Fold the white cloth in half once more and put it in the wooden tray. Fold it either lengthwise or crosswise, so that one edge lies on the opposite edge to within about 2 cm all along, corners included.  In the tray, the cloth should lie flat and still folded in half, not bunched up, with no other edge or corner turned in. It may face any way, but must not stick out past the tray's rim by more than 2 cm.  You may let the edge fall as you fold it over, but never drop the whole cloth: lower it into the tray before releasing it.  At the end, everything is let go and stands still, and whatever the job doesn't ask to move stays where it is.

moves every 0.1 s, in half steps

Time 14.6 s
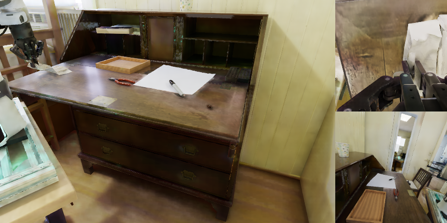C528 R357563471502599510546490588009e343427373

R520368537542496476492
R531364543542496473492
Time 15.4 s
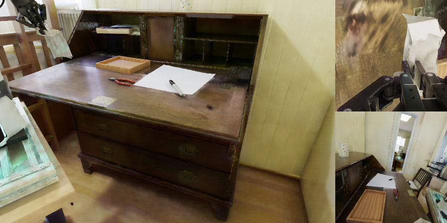C528 R372531483517592536542460582009e335436350

R582428536505496496492
R568446532503494496492
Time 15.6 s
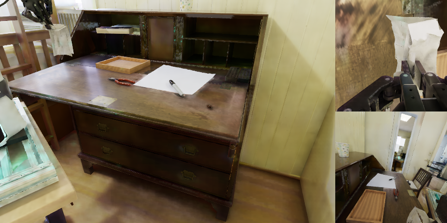C528 R379526484518591537542459581009e335435351

R569458529501494497492
R571466528501494497492
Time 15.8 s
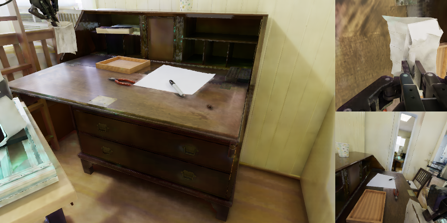C528 R385524485519591537542459581009e336435354

R566472526502494499492
R572478525502494499492
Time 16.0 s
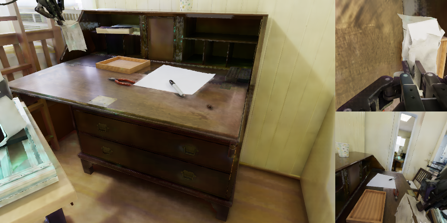C528 R391523486519591536542459581009e336433356

R577480527503494501492
R573482527504494500492
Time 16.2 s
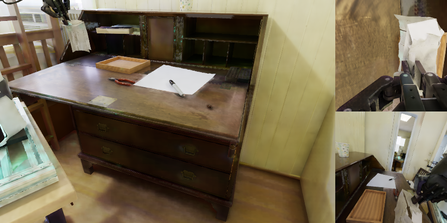C528 R397523486519592535543460581009e338432359

R578484529504494500492
R582484532504492498492
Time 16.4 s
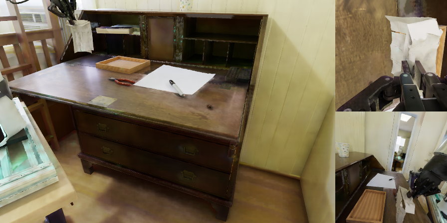C528 R403523486518592535543460581009e340430363

R577484532504492498492
R582484532505494497492
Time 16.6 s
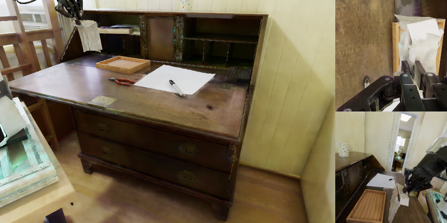C528 R410523487518592535543461581009e343428366

R582484532505494497492
R576484530505494497492
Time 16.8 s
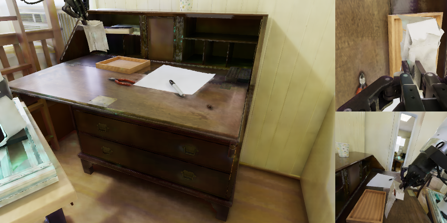C528 R416523487518592535543461581009e346426369

R554482530505494497492
R545482529505494497492
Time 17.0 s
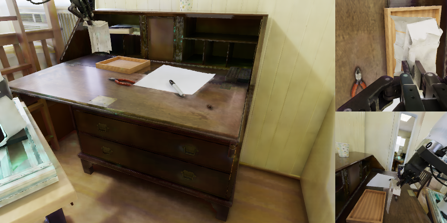C528 R421523487518592535544461581009e349424372

R538480528505492497492
R537480527505492497492
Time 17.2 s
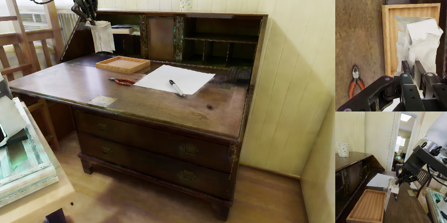C528 R423523488517592535543461581009e351423374

R536480525507494497492
R532480525506494495492
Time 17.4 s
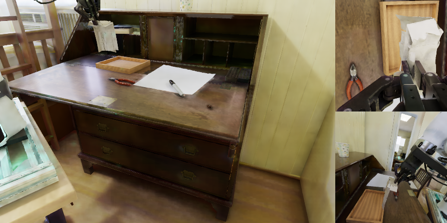C528 R426523488517592535544461581009e353423375

R525480524506494495492
R522480523505494496492
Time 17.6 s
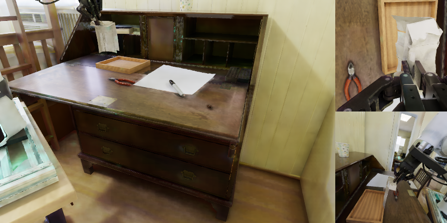C528 R428523488517592535544461581009e354422376

R522480523505494496492
R524480522505494496492
